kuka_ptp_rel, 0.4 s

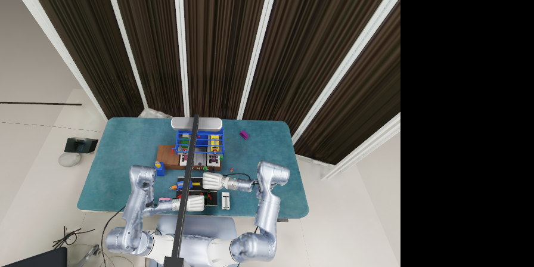R joints 89 -61 -33 -106 -94 69 -31, 335 -73 183, 11 -1 -99, -4 100 -1, 78, tips -27 80 124, -39 146 135, -34 77 77, -48 82 64, -65 80 58. L joints -92 -96 32 -109 63 79 60, 250 4 59, 25 1 -97, 1 -100 -1, 50, tips -4 92 124, 12 132 148, 13 82 72, 32 78 72, 49 80 66. Camera -93 -35 1273, 56 3 -82, 5 -100 0

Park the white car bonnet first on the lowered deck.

R: PTP_REL {A1 -13.78, A2 -6.72, A3 0.02, A4 -3.61, A5 0.52, A6 5.60, A7 -26.76}
R: GRIP(81.6)
L: PTP_REL {A1 2.03, A2 0.50, A3 1.90, A4 0.50, A5 2.45, A6 0.98, A7 -0.22}
L: GRIP(57.7)
